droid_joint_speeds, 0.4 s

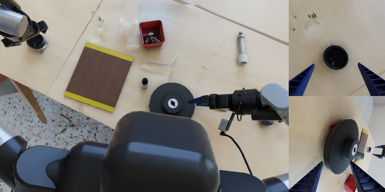R joints -47 -79 73 -95 32 -47 -113, 293 -170 48, -9 77 -63, -8 63 77, 66. L joints -65 80 -72 -68 85 58 43, 465 510 77, 27 20 -94, 60 -80 0, 102. Camera 92 -1 983, 21 3 -98, 14 -99 0

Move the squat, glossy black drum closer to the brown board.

[0.01, 0.00, -0.01, 0.02, -0.01, -0.03, -0.02, 0.38, 0.00, 0.00, 0.00, 0.00, 0.00, 0.00, 0.00, 0.02]
